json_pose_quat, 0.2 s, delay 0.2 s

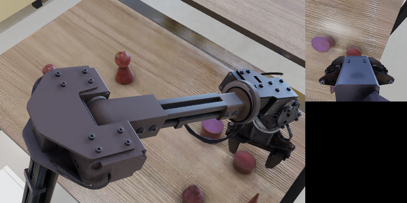R 347 -140 61, 4 -1 -100, 23 -97 2, 49. Camera 31 -188 586, 45 37 -81, 63 -78 0
{"arm": {"position": [0.347, -0.140, 0.061], "rotation": [0.007, 0.993, 0.114, 0.020], "gripper": 0.049}}

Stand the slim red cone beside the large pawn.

{"arm": {"position": [0.312, -0.170, 0.116], "rotation": [0.012, 0.996, 0.087, 0.028], "gripper": 0.050}}
